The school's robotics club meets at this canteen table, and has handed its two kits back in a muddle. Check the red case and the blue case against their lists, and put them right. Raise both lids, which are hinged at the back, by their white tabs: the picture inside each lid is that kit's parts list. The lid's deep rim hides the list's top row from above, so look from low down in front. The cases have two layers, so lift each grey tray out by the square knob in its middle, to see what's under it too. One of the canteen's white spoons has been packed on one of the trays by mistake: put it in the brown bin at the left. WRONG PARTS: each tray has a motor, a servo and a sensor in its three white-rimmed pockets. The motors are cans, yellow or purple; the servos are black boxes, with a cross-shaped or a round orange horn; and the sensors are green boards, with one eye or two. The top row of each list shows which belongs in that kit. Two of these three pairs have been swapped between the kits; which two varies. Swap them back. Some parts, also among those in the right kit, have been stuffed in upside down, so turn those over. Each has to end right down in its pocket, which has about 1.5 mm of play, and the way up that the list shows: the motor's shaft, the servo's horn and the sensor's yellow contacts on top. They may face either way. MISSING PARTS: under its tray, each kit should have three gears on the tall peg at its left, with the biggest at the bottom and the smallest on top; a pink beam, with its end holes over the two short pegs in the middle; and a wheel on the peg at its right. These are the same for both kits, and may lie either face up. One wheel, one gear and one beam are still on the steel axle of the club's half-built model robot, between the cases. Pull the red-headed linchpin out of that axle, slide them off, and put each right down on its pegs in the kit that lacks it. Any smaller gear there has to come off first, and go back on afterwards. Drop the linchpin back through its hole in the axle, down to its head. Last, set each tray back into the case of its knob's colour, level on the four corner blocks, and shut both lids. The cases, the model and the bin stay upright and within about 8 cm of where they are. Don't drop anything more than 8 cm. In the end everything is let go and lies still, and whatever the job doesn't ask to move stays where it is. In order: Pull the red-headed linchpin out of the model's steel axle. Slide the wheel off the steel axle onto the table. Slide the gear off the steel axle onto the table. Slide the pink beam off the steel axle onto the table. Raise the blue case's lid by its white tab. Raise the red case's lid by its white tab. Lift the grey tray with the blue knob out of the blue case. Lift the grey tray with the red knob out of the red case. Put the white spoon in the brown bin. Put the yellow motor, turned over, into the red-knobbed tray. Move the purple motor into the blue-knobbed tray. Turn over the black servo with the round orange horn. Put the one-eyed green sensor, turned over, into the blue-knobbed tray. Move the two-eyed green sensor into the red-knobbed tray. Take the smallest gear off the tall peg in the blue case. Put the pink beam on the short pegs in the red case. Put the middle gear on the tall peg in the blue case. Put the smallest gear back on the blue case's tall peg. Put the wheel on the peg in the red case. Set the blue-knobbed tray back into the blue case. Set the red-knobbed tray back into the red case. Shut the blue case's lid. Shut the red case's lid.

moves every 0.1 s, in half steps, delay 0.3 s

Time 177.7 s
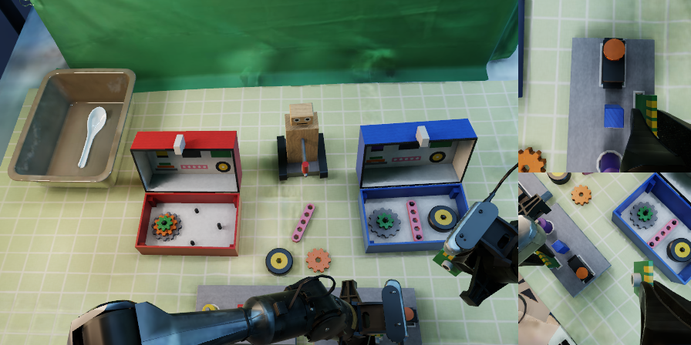C561 R562676303469590530567498574004 L530703280541591500498501400019

L500500500500500500494
hold
L498482499
L496464498
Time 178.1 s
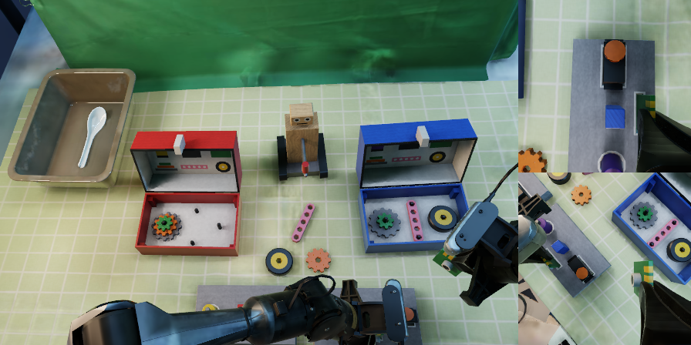C561 R562676303469590530567498574004 L530703280542591500498501400005

L496444498
L496428500
R488504482500494500497 L479430502
R477508463500486500497 L463438503
R463514446500478500497 L438462505
